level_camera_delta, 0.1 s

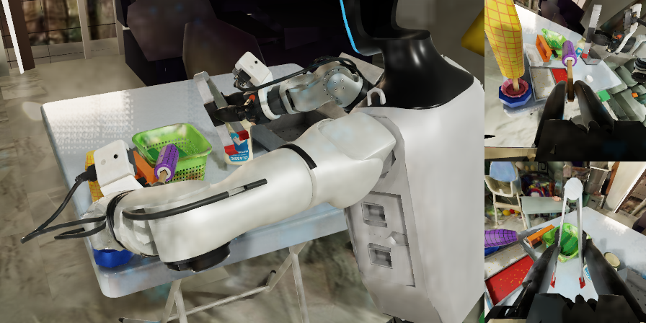R -33 411 929, -84 36 41, 39 -14 91, 43. L -126 434 688, 17 35 92, 90 -44 0, 9. Camera 571, 0 48 87, 100 0 0

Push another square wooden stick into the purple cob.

R525505496498496492498 L500500500500500500491
